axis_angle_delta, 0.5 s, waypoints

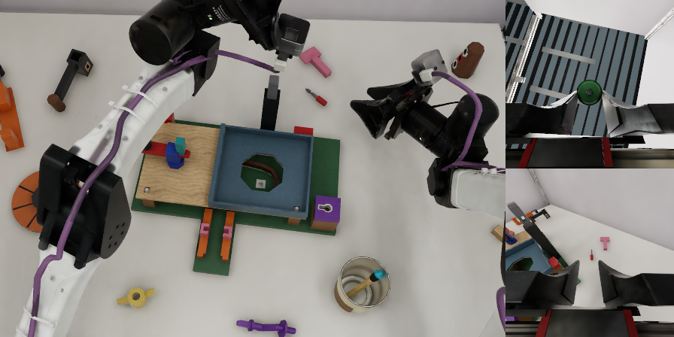R 498 -211 116, 74 66 -8, 66 -75 -11, 42. L 426 -42 491, -21 -80 56, 97 -26 -1, 52. Camera -12 22 863, 44 -4 -90, -1 -100 4

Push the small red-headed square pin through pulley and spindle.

right position: 0.8 0.5 -7.4; rotation: -0.91 -0.39 0.15 5.4; gripper: 4.0
left gripper: 1.0
